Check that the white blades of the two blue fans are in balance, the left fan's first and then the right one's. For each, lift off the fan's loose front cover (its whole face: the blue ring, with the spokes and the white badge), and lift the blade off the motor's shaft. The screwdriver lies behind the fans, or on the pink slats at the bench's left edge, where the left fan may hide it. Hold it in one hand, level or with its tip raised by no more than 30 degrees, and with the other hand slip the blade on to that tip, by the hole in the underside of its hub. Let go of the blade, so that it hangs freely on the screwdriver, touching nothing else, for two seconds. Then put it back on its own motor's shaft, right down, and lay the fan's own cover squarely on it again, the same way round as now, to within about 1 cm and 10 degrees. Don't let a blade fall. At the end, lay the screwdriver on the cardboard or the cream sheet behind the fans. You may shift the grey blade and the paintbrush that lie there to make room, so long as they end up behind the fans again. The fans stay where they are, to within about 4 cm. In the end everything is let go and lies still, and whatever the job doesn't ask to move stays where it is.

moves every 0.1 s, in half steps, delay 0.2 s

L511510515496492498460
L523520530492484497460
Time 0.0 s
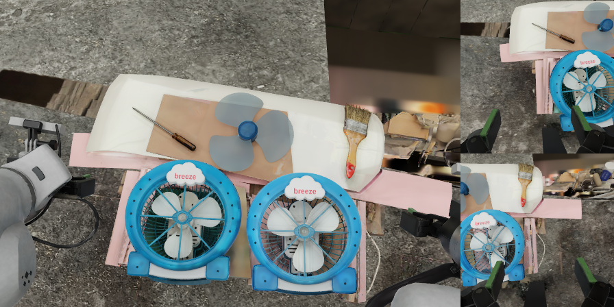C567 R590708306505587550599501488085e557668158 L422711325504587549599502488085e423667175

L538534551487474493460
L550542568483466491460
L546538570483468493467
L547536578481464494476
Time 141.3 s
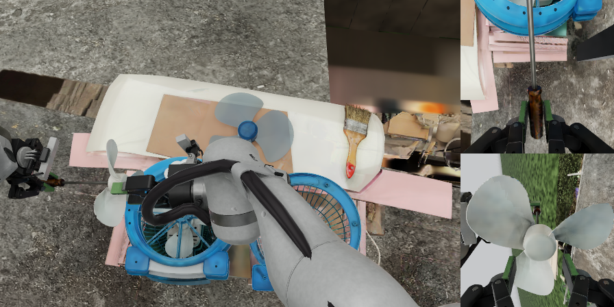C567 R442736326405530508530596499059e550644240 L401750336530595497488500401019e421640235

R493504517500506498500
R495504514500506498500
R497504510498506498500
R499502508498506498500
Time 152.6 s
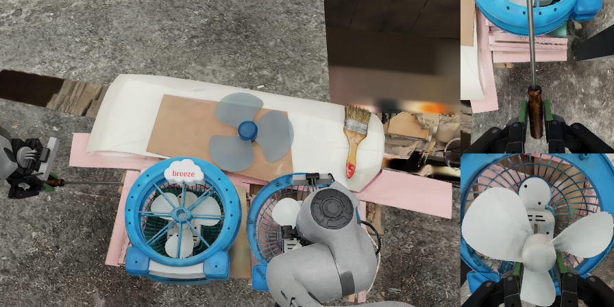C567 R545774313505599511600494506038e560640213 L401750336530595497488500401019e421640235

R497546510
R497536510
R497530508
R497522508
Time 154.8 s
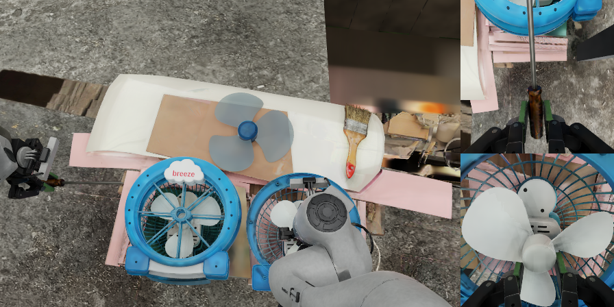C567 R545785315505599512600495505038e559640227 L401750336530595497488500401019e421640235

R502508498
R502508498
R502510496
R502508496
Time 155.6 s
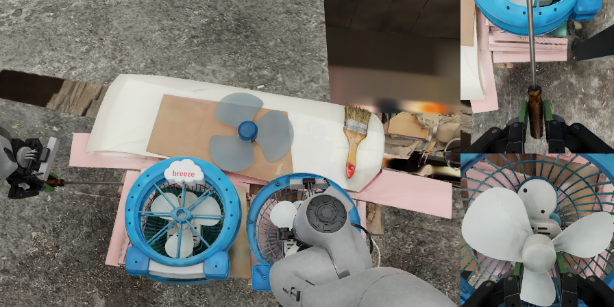C567 R545787315505599512600495505038e559641229 L401750336530595497488500401019e421640235

R502502496
R502502496
R502502496
R502502496
R502502496
R502502496
R502502496
R502502496
R502502496
R502502496
R502502496
R502502496
R502502496
R502502496
R502502496
R502502496
R502502496
R502502496
R502502496
R500504498
R500508502
R500510502
R500514504
R500516504
R498516504
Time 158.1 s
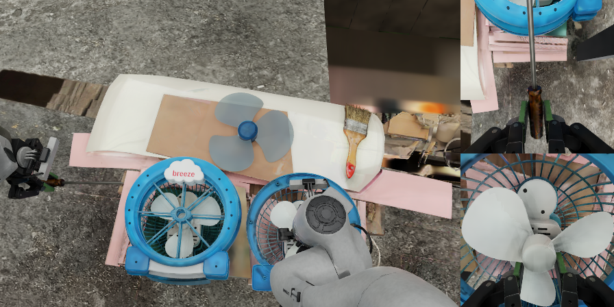C567 R545787315505599512600494505038e559641230 L401750336530595497488500401019e421640235

R498514504
R498514504
R498510504
R498508504
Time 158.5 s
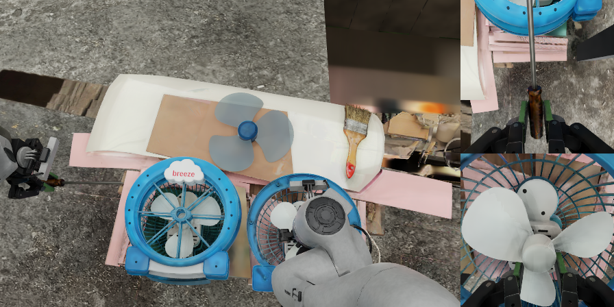C567 R545789315505599512600494505038e559641232 L401750336530595497488500401019e421640235

R498506504
R498506504
R498506504
R498506504
R498506504
R498506504
R498506504498500500520
R498506504498500500520
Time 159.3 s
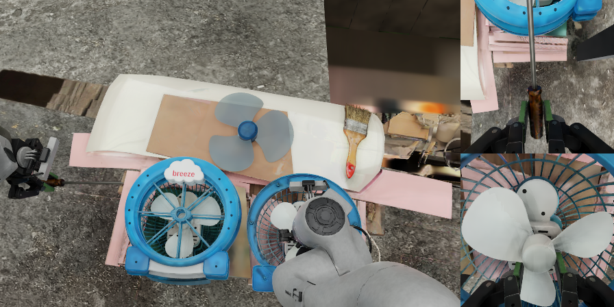C567 R545790315505599512600494505038e560641232 L401750336530595497488500401019e421640235

R498506504498500500520
R497502508500500500514
R493494517502498500505
R492488521
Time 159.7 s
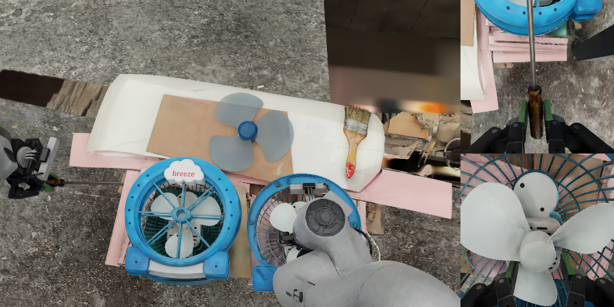C567 R546792313505599510600494505059e560641233 L401750336530595497488500401019e421640235

R494488519
R495492512
R498496504
hold
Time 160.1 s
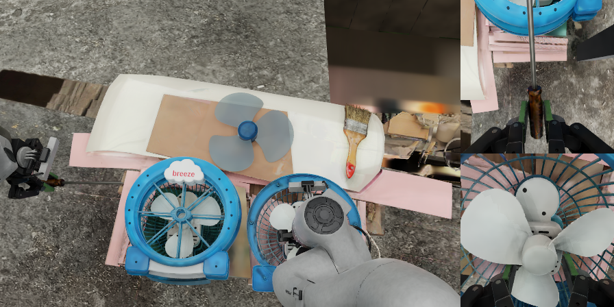C567 R545790315505599511600494505059e560641234 L401750336530595497488500401019e421640235

hold
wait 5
R498486498500500500527
R498472498500500500527
R497440492500500500524
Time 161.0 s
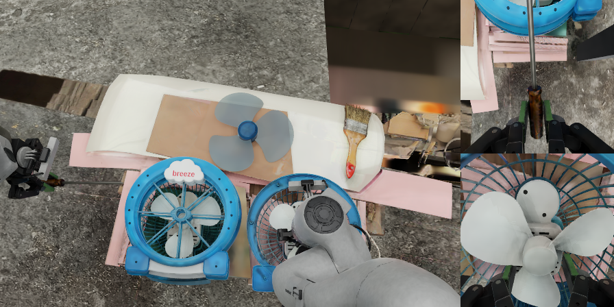C567 R545790315505599512600494506061e560641233 L401750336530595497488500401019e421640235

R495410486500500500515
R494376480500498500506
R494354474
R468356477502494502500
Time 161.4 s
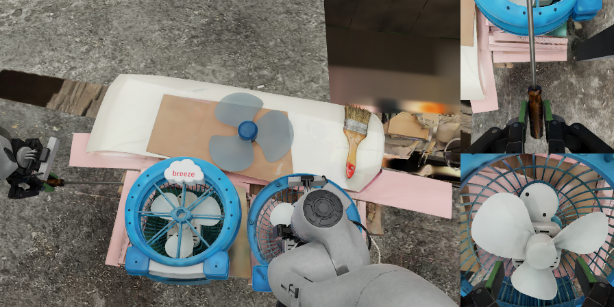C567 R544784316506599510600494505085e559641227 L401750336530595497488500401019e421640235

R440370481502492504500
R415414487500490504500
R403456494496488504500
R402490500494490504500
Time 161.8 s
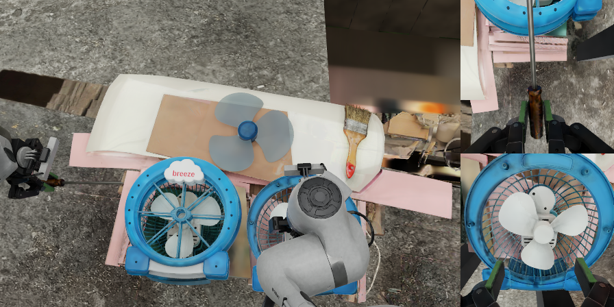C567 R538762315507599513599492508085e559641208 L401750336530595497488500401019e421640235

R398508506492490505500
R397516513493492507500
R395518515491492507500
R393518517490492505500
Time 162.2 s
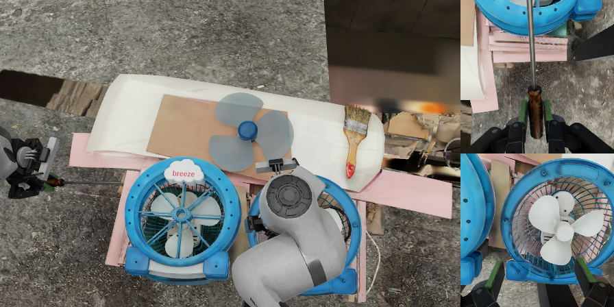C567 R526759315506599514599492514085e559641208 L401750336530595497488500401019e421640235

R393518517490492505500
R395518519492492503500
R397516519492492503500
R397516519492492501500
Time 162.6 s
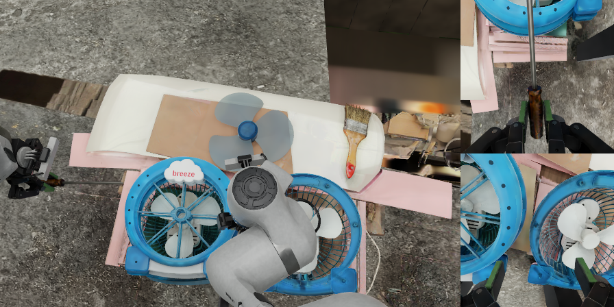C567 R509760318504599512598494520085e556640218 L401750336530595497488500401019e421640235

R399516518492492501500
R399516520492490501500
R397516521492490501500
R403516520492492501500
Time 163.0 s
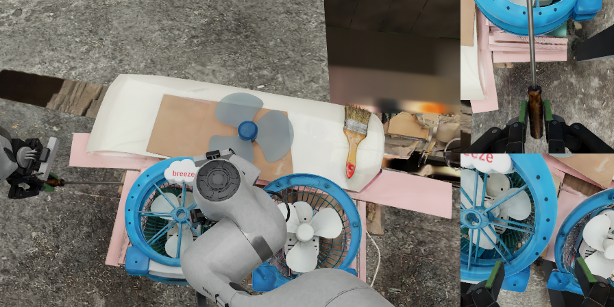C567 R496761320503599511597494524085e554641226 L401750336530595497488500401019e421640235

R427516514492494501500
R437516511494496500500
R447516510494496500500
R451514508494496500500
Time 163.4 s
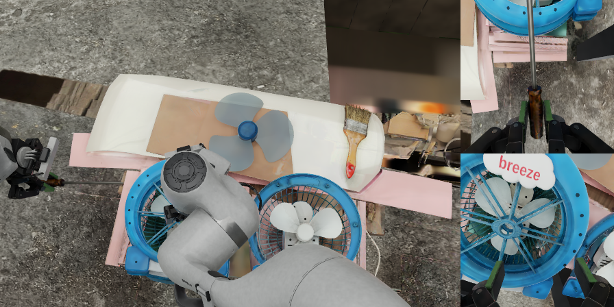C567 R482761323502600510595495529085e551643236 L401750336530595497488500401019e421640235

R458512505494498500500
R464512503496498498500
R470512502
R472512500496498498500
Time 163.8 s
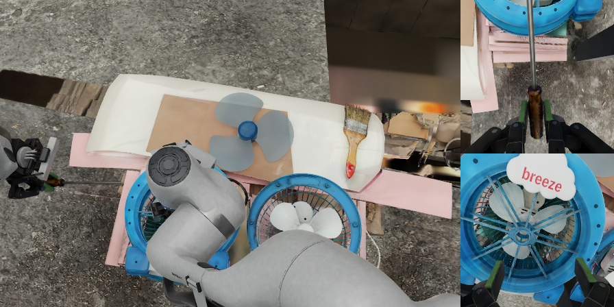C567 R476762325501600509595496531085e550644242 L401750336530595497488500401019e421640235

R476512500
R478512500
R478512500
R484510499
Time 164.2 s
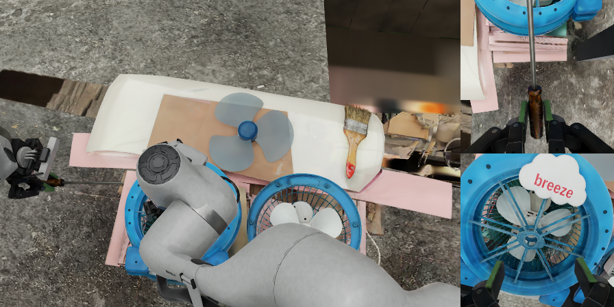C567 R473762325501600509594496533085e549645244 L401750336530595497488500401019e421640235

R486510497
R490510497496498498500
R492510497
R496510494
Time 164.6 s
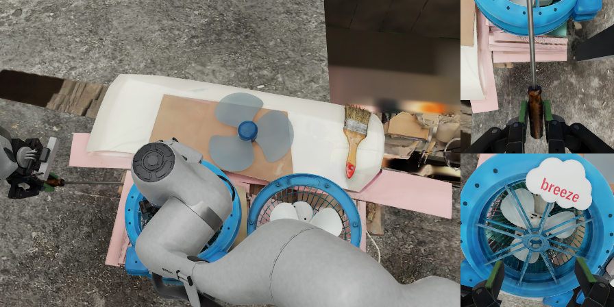C567 R471762326501600508594496533085e548646246 L401750336530595497488500401019e421640235

R496510494
R498510494
R498510494
R498510496
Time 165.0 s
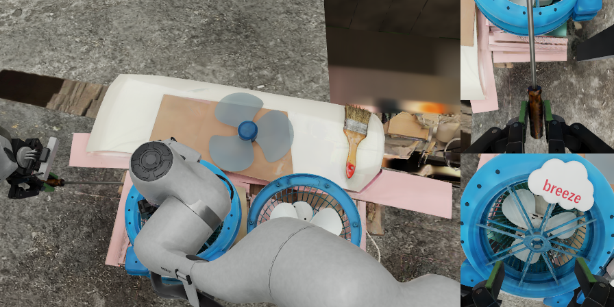C567 R470762326502600508594496533085e548646246 L401750336530595497488500401019e421640235

R500508498
hold
hold
hold
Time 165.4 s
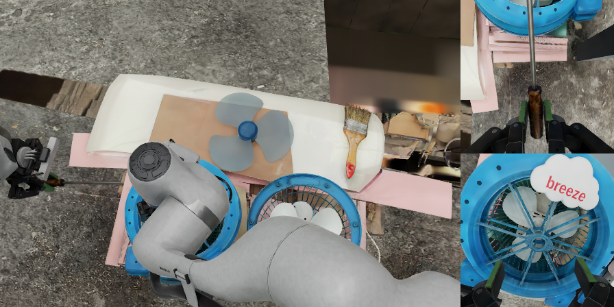C567 R470764325502600507594496534085e547647247 L401750336530595497488500401019e421640235

hold
hold
hold
hold
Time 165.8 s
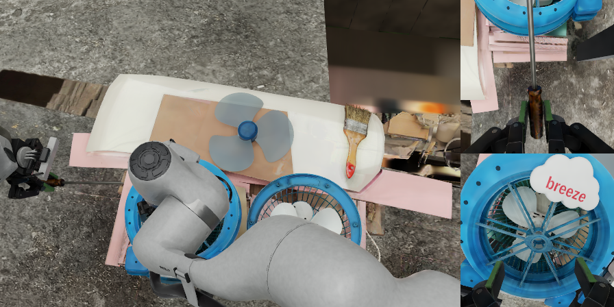C567 R470764325502600507594496533085e547647248 L401750336530595497488500401019e421640235

R500518502
R502536502
R500552504500502502500
R498560504
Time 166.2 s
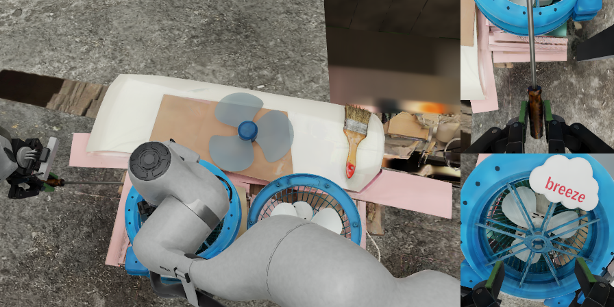C567 R470764325502600507594495534085e547647248 L401750336530595497488500401019e421640235

R494558504500504506500
R494550502
R494540500
R494532500
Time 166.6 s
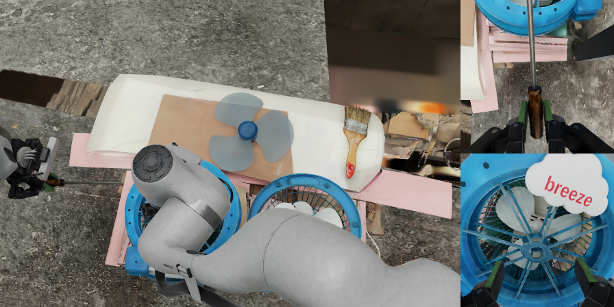C567 R471772326503600505594495534085e546649252 L401750336530595497488500401019e421640235

R496524500
R496520498
R496516498
R496514498
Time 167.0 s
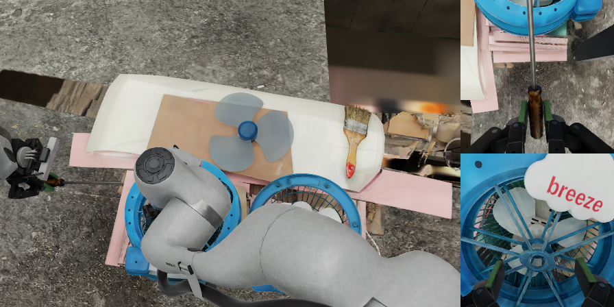C567 R471775326503600505594496533085e546650255 L401750336530595497488500401019e421640235

R496512498
R496510498
R496512498
R496512498
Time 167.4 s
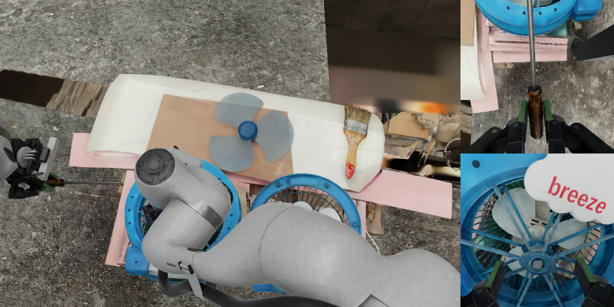C567 R471776326503600505594496533085e545651255 L401750336530595497488500401019e421640235

R498514498
R500514498
R500512498
R498510498
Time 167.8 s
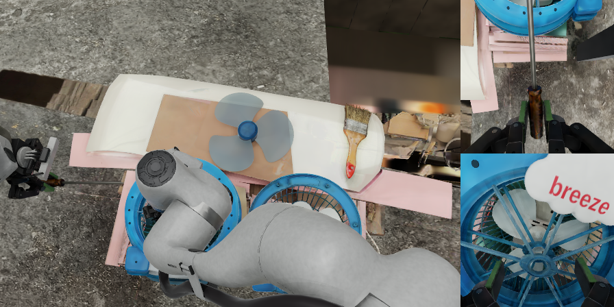C567 R471778326502600506594496533085e545651256 L401750336530595497488500401019e421640235

R498506498
R498504498
R498504498
R498504498
